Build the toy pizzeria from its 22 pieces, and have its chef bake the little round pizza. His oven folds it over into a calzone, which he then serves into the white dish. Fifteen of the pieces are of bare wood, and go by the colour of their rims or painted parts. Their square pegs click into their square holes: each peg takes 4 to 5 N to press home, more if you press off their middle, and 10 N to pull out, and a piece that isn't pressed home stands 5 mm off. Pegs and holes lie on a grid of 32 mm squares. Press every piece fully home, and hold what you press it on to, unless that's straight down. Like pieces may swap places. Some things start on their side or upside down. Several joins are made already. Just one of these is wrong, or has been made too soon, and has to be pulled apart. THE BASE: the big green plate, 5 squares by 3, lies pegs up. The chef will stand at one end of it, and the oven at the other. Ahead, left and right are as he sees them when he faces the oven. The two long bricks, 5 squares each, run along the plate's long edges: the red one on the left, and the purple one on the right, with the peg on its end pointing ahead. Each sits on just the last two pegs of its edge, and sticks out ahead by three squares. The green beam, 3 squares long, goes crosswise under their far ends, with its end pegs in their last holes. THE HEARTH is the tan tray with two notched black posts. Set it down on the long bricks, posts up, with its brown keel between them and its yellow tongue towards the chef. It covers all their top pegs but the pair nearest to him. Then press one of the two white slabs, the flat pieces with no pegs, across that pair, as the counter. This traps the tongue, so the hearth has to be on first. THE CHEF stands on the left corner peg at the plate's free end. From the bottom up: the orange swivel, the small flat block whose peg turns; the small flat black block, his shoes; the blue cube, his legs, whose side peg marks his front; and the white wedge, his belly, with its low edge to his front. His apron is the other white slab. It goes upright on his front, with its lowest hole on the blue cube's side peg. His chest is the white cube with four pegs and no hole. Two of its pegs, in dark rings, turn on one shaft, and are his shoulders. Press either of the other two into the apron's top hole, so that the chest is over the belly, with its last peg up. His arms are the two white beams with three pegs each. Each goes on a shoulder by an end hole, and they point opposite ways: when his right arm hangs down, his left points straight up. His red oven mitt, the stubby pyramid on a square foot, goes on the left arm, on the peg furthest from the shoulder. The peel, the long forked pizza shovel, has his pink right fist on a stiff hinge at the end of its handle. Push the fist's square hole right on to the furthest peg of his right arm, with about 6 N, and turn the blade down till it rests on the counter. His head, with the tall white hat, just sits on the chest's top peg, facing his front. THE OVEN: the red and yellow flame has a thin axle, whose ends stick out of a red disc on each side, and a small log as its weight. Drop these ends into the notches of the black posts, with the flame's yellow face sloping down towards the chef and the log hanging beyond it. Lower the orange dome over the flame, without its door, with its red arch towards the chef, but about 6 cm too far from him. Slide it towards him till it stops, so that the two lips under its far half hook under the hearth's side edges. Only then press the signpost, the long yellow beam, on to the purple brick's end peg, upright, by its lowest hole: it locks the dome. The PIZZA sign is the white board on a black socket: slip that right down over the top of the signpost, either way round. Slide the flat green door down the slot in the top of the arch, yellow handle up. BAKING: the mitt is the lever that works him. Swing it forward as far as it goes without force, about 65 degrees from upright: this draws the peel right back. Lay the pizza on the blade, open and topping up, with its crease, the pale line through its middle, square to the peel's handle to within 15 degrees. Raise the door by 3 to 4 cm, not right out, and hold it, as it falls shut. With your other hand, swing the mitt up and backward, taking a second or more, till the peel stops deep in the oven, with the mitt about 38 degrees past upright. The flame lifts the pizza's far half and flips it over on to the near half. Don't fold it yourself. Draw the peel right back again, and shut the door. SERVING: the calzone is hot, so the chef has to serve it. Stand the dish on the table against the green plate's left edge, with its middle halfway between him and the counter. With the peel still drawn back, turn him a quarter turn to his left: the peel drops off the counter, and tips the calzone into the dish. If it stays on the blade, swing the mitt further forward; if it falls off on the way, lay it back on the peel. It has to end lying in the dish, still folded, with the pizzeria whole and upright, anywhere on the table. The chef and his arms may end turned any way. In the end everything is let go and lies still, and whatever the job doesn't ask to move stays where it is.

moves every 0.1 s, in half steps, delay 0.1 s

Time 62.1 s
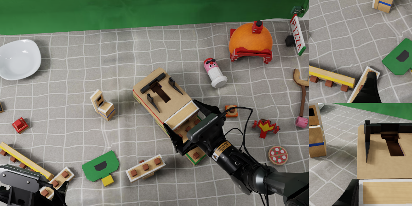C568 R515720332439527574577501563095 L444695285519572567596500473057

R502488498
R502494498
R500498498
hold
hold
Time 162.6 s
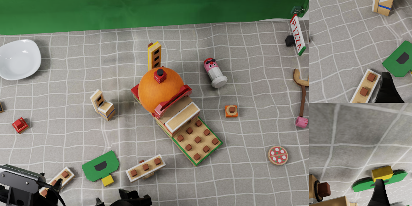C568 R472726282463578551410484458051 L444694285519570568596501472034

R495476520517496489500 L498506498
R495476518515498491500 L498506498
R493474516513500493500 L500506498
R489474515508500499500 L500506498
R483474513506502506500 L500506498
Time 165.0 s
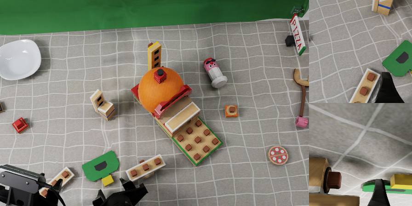C568 R472730287473577557412505452051 L444694285520571568596501472034

R492474501499504512500
R492476501499502510500 L498504500
R492476501499502510500 L498504500
R492476501501502508500 L498504500
R492478501501502508500
R492476501499502510500
R492476503499502508500
R492478501501502508500
R492476501501502508500
R494478502499502508500
R494478504499502508500
R494478504501502508500
R492478501501502508500
R494478502499502508500
R487478511501502512500
R483480519501502514500
R478480520501502516500
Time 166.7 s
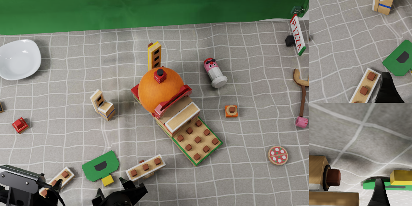C568 R472729288472577558411503454051 L444694285519571568596501472034

R479486518501502514500
R481494515501500510500
R483500513499500508500
R485498509500500506500
R485496509500500506500
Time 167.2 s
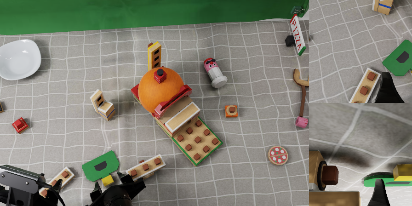C568 R470730292470576558411500455051 L444694285519571568596501472034

R485496507502500506500
R488494505500500506500
R490492503500500506500
R490488503501500508500
R490490501499500508500
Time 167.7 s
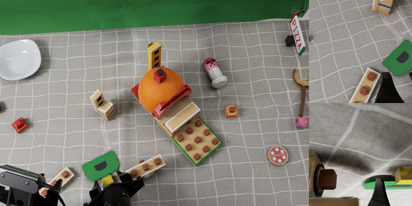C568 R469731293471576558411500455051 L444694285519571568596501472034

R490490499500498506500
R492490499
R492490499
R492490499
R492490501
R492490499
R492490499
R492490499500500506500
R492490499
R492490499500500506500
R492496499
R490500497500498504500
R490500499
R490496499
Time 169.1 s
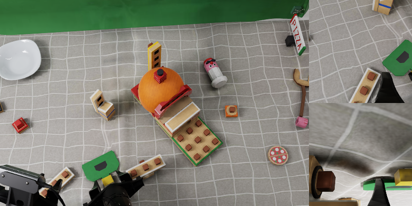C568 R469732293470576558411500455051 L444694285519571568596501472034

R490492499500498506460
R490488499500500506460
R490488499500500506476
R490488501502500506487
R490488501500498506487
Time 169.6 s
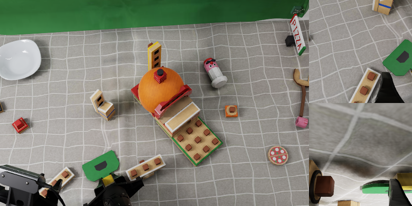C568 R469732292470576558411500455025 L444694285519571568596501472034

R490488501500500506487
R490480501502500506490
R492474499502500506490
R492458499500498506490
R492440501500500506490
R492444501501500508490
R494454502501502508490
R496470502501502508490
R496474502502502506490
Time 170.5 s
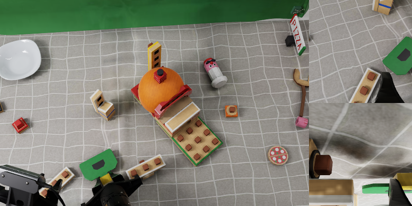C568 R468728292470576557411500453025 L444694285519571568596501472034

R496474502500502506490
R496474504500502506490
R494474504501502508490
R494474502501502508490
R494474502501502508490
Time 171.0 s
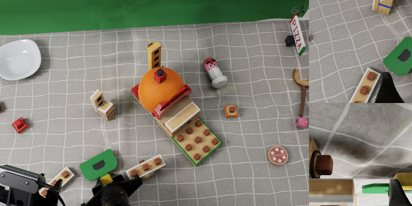C568 R468728292470577557412500453025 L444694285519571568596501472034

R496474504501502508490
R496474504501502508490
R496474504501502508490
R494474504501502508490
R497462510499508512490
R501456518497514514490
R508438531493526520490
R513426537490536523490
R519418540486540527490
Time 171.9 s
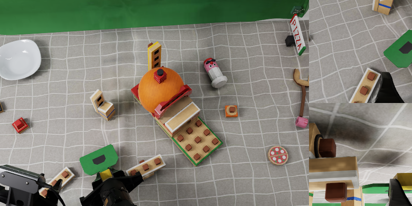C568 R469721296471576558407493463025 L444694285519571568596501472034

R521416538484542529490
R524416534482540529490
R524416530482540529490
R526418524482538529490
R526418522480538531490
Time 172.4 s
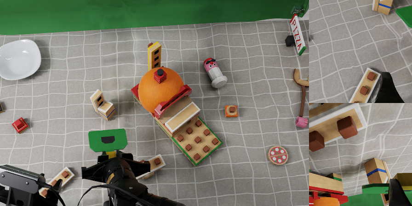C568 R474706303474578558404475491025 L444694285519571568596501472034

R527422520480538533490
R525426518480538533490
R523436518480538533490
R523442518480538533490
R523450520481538535490
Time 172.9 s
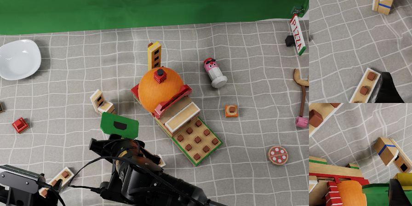C568 R480695308475581553411459521025 L444694285519571568596501472034

R522456522483538535490
R520458524483540535490
R520460524483540535490
R520460524483540535490
R520460522483540535490
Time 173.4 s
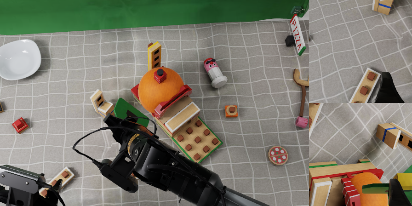C568 R484690312474582551428448545025 L444694285519571568596501472034

R520458522485540535490
R520456522485538535490
R520456522485538535490
R518456521483538535490
R520456522483540535490
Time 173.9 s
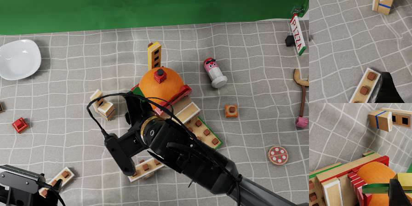C568 R490685318471582550456443569025 L444694285519571568596501472034

R521456520485540535490
R521456520485540535490
R521454520485538537490
R523452520485538537490
R521452518485538537490
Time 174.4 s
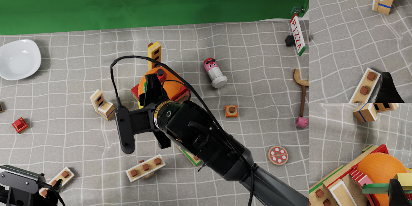C568 R494681322469582549485445582025 L444694285519571568596501472034

R521454518485538537490
R521456518485538537490
R521464518485538537490
R519470517485536539490
R519478517487536539490
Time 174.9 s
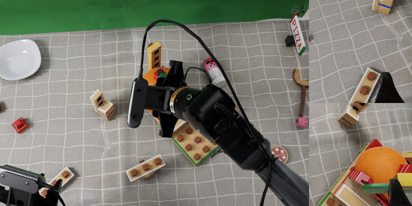C568 R500676327465580548521457588025 L444694285519571568596501472034

R517488519487536539490
R514496521487536539490
R514502521487536541490
R516504521489536541490
R518502521489536541490
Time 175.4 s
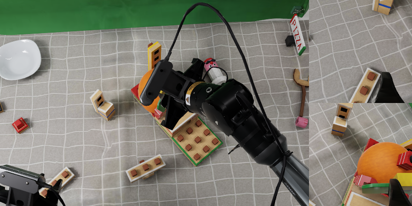C568 R505679331460578549551474582025 L444694285519571568596501472034

R520500522489536539490
R524500522489538539490
R525500520491536537490
R521498518494532534490
R513492513498522526490
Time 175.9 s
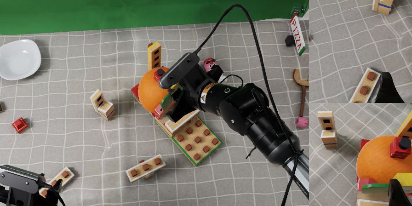C568 R511684334457574551573495569025 L444694285519571568596501472034

R505492508501514518490
R500494506503508512490
R498496504505504508490
R498496504505504508490
R498498506506504506490
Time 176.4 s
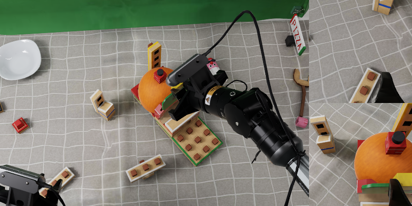C568 R512687334456573552576499565025 L444694285519571568596501472034

R496496506506504506490
R496492506506502506490
R498490504504502506490
R498490502504502506490
R498490502
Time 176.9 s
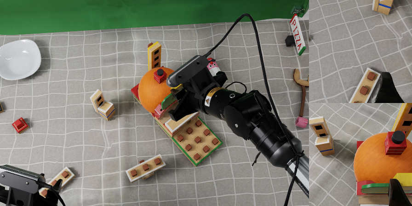C568 R511688335456572553577500564025 L444694285519571568596501472034

R498490502
R498490502
R498490502
R498490502
R498490502
R498490502
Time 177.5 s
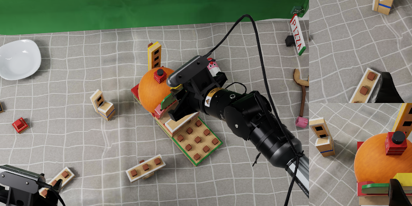C568 R511688335455571554577500564025 L444694285519571568596501472034

R500490500
R500490500
R500494500
R500496502
hold
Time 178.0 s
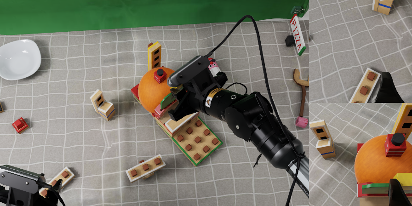C568 R511687335454570555577501564025 L444694285519571568596501472034

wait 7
R500500502
R502504502
R502508502
R502514502
R500516500
R500518498
R500520496
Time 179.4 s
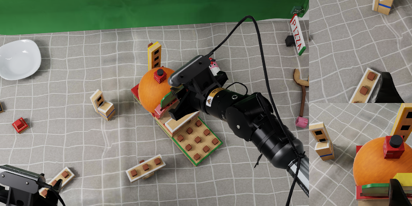C568 R511688336454569556577500563025 L444694285519571568596501472034

R502522496496498498490
R500518496
R500516496
R500514496
R500514496
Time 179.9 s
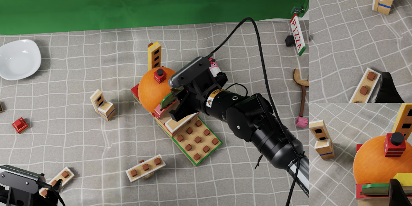C568 R512688335454569555577500564025 L444694285519571568596501472034

R500514498
R500514498
R500514496
R500514496
R500514498
R500514496
R500514496
R500514496
R500514498
R500514498
R500512498
R500512498
R500512498
R500510498
R500510498
R500508498
R500506498
R500506500
R500506500
R500506498
R500504498
R500504498
R500504498
hold
R500504498
R500504498
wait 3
R500512500
R500520500
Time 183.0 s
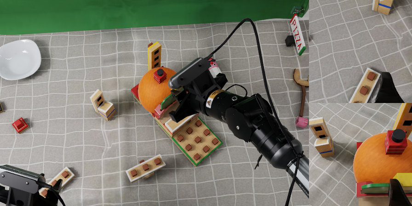C568 R512690335454570555577501564025 L444694285519571568596501472034

R500528500
R500530502
R500530502
R500528502
R500528502502500500490
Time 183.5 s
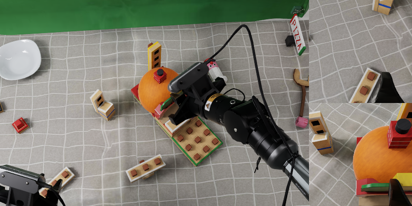C568 R512695335454570554577501564025 L444694285519571568596501472034

R500526502
R500518502
R500514502
R500514502
R500516502
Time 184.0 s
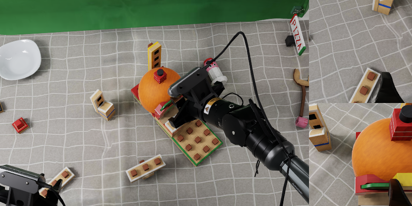C568 R512699335454570555577501564025 L444694285519571568596501472034

R500516502
R500512502
R500510502
R500510502
R500506502
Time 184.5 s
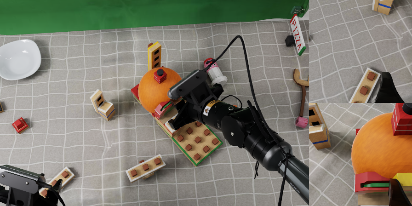C568 R512702335454570555577501564025 L444694285519571568596501472034

hold
hold
hold
R500502502502500500514
R500502502502500500514
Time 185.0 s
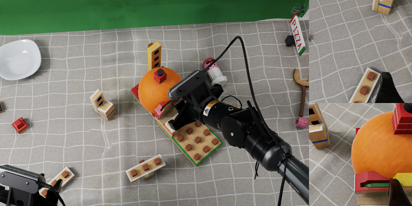C568 R512702335454570555577501564027 L444694285519571568596501472034

R500502502502500500509
hold
R498494504
R498494504
R509480491
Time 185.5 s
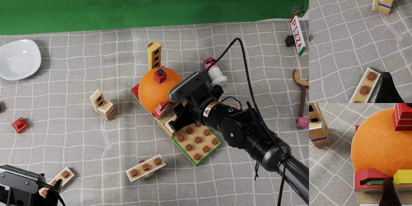C568 R512703335454570555577500564038 L444694285519571568596501472034

R520464479
R544460495506508500500
R565462515510516501500
R572472527512520499500
R576474534514522499500
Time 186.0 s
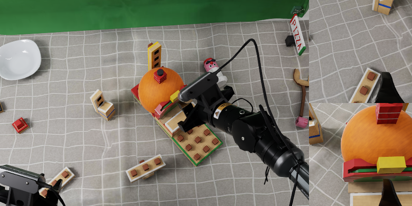C568 R521701335458569558580499559038 L444694285519571568596501472034

R577472538516522501500
R581470540518524501500
R556474530516516501500
R556476530516516501500
R566478535518518501500
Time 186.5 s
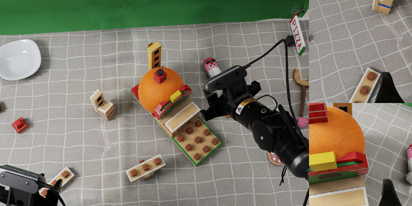C568 R534700341467565568588494547038 L444694285519571568596501472034

R579478540520520501500
R558476530516516501500
R556478530516514501500
R562482535518516501500
R575486542520518501500
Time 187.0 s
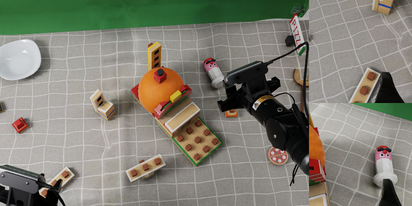C568 R548699347476559577593491536038 L444694285519571568596501472034

R556486532516512501500
R556496532514510501494
R562504535516512501494
R573508539518514503500
R552504530514508503500
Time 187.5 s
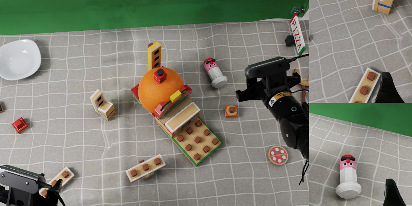C568 R562700354486551585596488524033 L444694285519571568596501472034

R552504528514508503500
R560506530516508505500
R572510533518510505500
R552504524514506505500
R548508526514504505500
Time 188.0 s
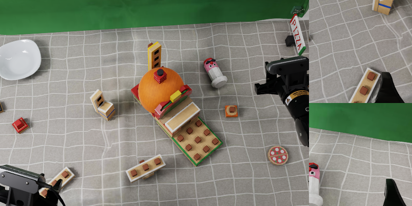C568 R576704360491543590598488515033 L444694285519571568596501472034

R556514530514504507500
R566520535516506507500
R548510526514504507500
R544508529516502507500
R550512534517500509500
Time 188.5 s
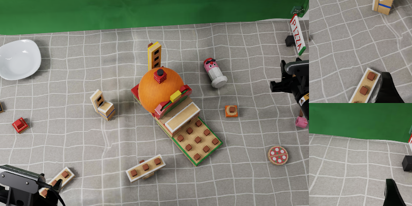C568 R587710364494537593599491510033 L444694285519571568596501472034

R559520538517502509500
R542510529514500507500
R534510527512500507500
R530510524512498507500
R530512524512498507500
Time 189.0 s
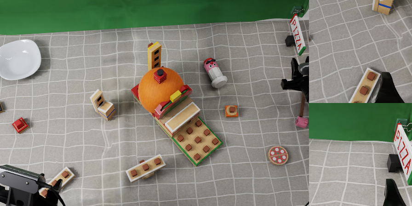C568 R597717369494531595600496508033 L444694285519571568596501472034

R527510520512498507500
R521504520510498505500
R513496515508498505500
R507492519508498503500
R503490520506498502500
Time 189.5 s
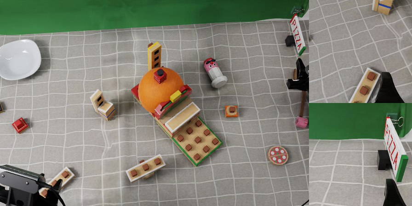C568 R602721372494528596600499507033 L444694285519571568596501472034

R500490522506498500500
R500492522506498502500
R500494524
R499494520
R497490514
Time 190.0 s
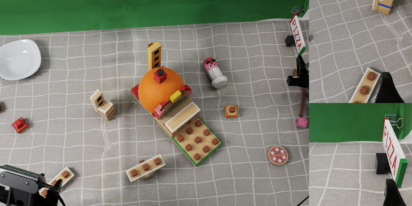C568 R603722375494527596600500507033 L444694285519571568596501472034

R495488510
R495488508
R495488508
R495488508
R495488508
R496492506
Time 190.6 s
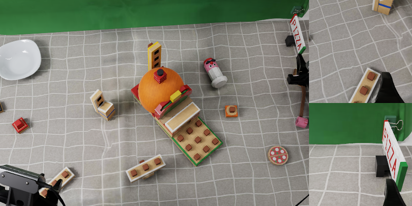C568 R603722376493526596600500507033 L444694285519571568596501472034

R498496504
hold
hold
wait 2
R497502518
R496508534
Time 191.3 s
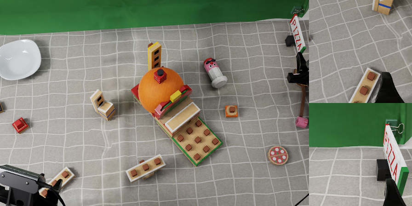C568 R603721377493525597600500507033 L444694285519571568596501472034

R497512546
R494516548
R494516548
R495516546
R496512532
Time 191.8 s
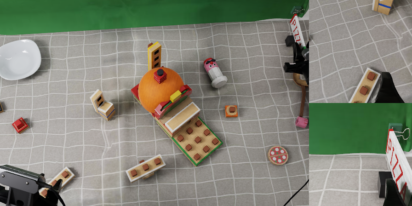C568 R602724387493525597600500508033 L444694285519571568596501472034

R497508520
R499506512
R499502508
R498502504
R498502500500500500468
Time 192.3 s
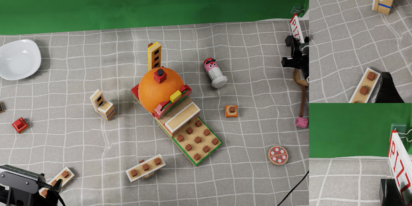C568 R602725390493525597600500507033 L444694285519571568596501472034

R498502500500500500468
R498502500500500500484
R498502500500500500495
R498500500500500500495
R498500500500500500495
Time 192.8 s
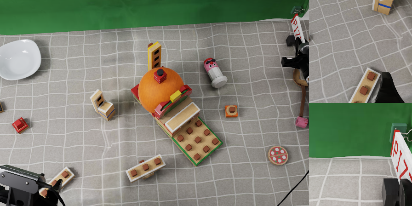C568 R602725390493525597600500507006 L444694285519571568596501472034

R498492500
R498486500
R498470498
R498452498
R498456498
R498466500
R498480498
R500486498
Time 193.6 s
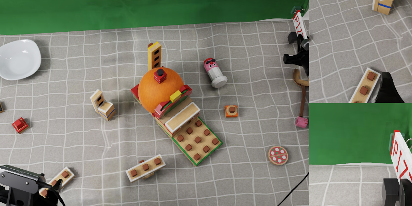C568 R602721390493526596600501507006 L444694285519571568596501472034

R500484500
R500484500
R500484498
R500484500
R500482500
R500484500
R500484500
R500484500
R500482500
R485472485502496500495
R472464470
R451456460500490500495
